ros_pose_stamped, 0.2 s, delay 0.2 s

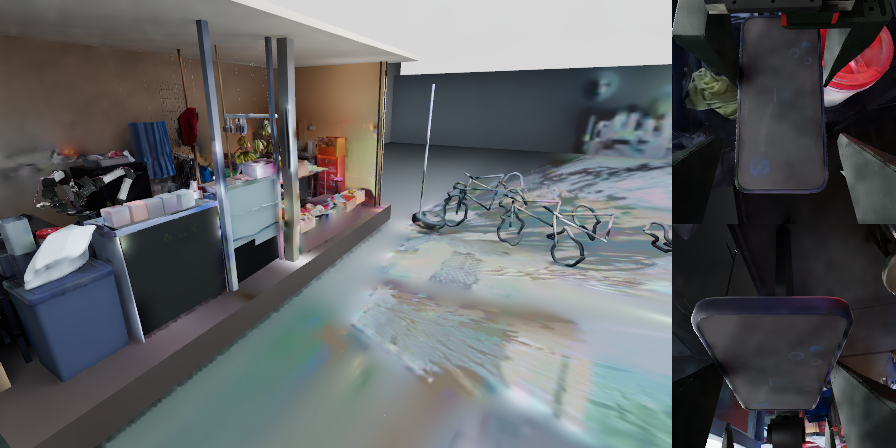R 324 -43 410, -9 6 -99, -64 -77 1, 79. L 269 4 444, 68 -56 -48, -64 -77 -1, 87. Camera 2800 2283 1245, -94 -4 -35, -4 100 0
right_pose: {position: {x: 0.3241, y: -0.0430, z: 0.4095}, orientation: {x: -0.938, y: 0.342, z: 0.050, w: 0.011}}
right_gripper: {position: 0.0789}
left_pose: {position: {x: 0.2687, y: 0.0036, z: 0.4437}, orientation: {x: 0.807, y: -0.295, z: 0.482, w: 0.172}}
left_gripper: {position: 0.0870}

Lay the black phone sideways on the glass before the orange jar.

right_pose: {position: {x: 0.3241, y: -0.0431, z: 0.4095}, orientation: {x: -0.938, y: 0.342, z: 0.050, w: 0.011}}
right_gripper: {position: 0.0632}
left_pose: {position: {x: 0.2832, y: -0.0098, z: 0.4188}, orientation: {x: 0.813, y: -0.287, z: 0.478, w: 0.170}}
